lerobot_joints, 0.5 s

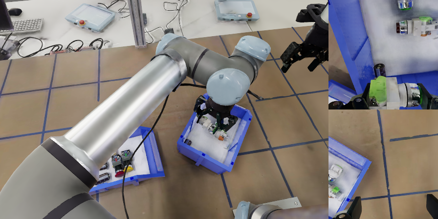R joints 61 -88 91 -89 -92 -23, 486 -498 297, -10 2 -99, -10 -100 -1, 88. L joints -135 -129 -58 -99 92 2, 394 -192 167, -18 23 -96, -74 -68 -2, 64. Camera 152 2 772, 48 -8 -87, -17 -99 0
{"right_j1.pos": 61.1, "right_j2.pos": -87.8, "right_j3.pos": 91.4, "right_j4.pos": -89.0, "right_j5.pos": -91.5, "right_j6.pos": -23.2, "right_grip.pos": 100, "left_j1.pos": -135.0, "left_j2.pos": -129.4, "left_j3.pos": -58.4, "left_j4.pos": -99.1, "left_j5.pos": 92.0, "left_j6.pos": 1.8, "left_grip.pos": 73}

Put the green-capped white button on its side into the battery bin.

{"right_j1.pos": 61.1, "right_j2.pos": -87.8, "right_j3.pos": 91.4, "right_j4.pos": -89.0, "right_j5.pos": -91.5, "right_j6.pos": -23.2, "right_grip.pos": 100, "left_j1.pos": -136.2, "left_j2.pos": -135.0, "left_j3.pos": -66.1, "left_j4.pos": -84.7, "left_j5.pos": 88.4, "left_j6.pos": -7.0, "left_grip.pos": 28}
